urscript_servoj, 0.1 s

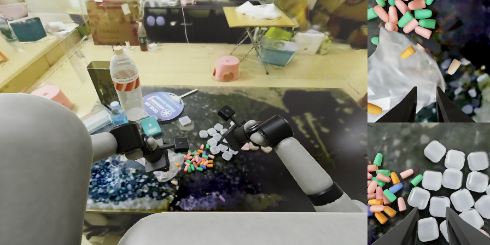R joints 5 31 -18 -134 -8 70 -36, 492 -96 79, 43 39 -81, 69 -72 2, 31. L joints -25 63 -55 -130 4 49 -37, 389 120 57, 10 -31 -94, -98 -19 -4, 21. Torso joints 281. Base. Camera 64 59 611, 70 0 -72, 0 -100 0
servoj([0.0877, 0.5445, -0.3219, -2.3358, -0.1460, 1.2155, -0.6291]) # right
rq_move(168) # right
servoj([-0.4283, 1.0942, -0.9563, -2.2702, 0.0631, 0.8582, -0.6451]) # left
rq_move(194) # left
set_torso([0.281])
set_base([0.000, 0.000, 0.0000])

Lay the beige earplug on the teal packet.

servoj([0.1224, 0.6379, -0.2819, -2.3995, -0.1271, 1.2155, -0.6643]) # right
rq_move(165) # right
servoj([-0.4507, 1.0942, -0.9912, -2.2638, 0.0146, 0.8288, -0.6847]) # left
rq_move(192) # left
set_base([0.000, 0.000, -0.0002])
